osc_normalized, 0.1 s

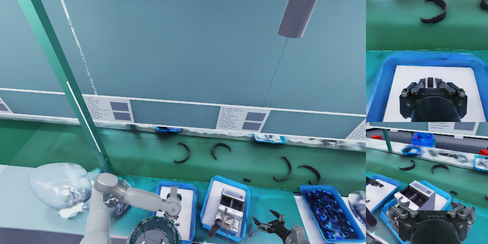R 297 -458 275, 75 32 -58, 39 -92 0, 102. L 470 -3 20, 60 0 -80, 0 -100 -1, 26. Camera -80 -56 1272, 70 3 -71, 7 -100 3

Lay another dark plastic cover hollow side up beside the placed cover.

[0.000, 0.000, 0.000, 0.000, 0.000, 0.000, -1.00, -0.015, 0.007, 0.043, 0.005, 0.007, 0.000, 0.49]
